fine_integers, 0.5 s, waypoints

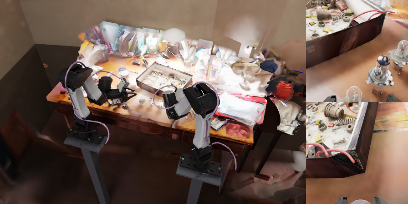R 340 -101 93, 91 7 -41, -5 -96 -29, 16. L 308 148 111, 62 -74 -25, -76 -65 6, 31. Camera -674 -285 1038, 69 22 -68, 30 -95 0
33953,-10087,9345,-24507,2902,-15708,1587,30833,14825,11148,19470,-8405,14704,3081

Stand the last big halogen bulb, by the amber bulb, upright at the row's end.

34228,-6680,8191,-23155,-2460,-18414,857,31415,14692,13004,18842,-8641,15531,3204
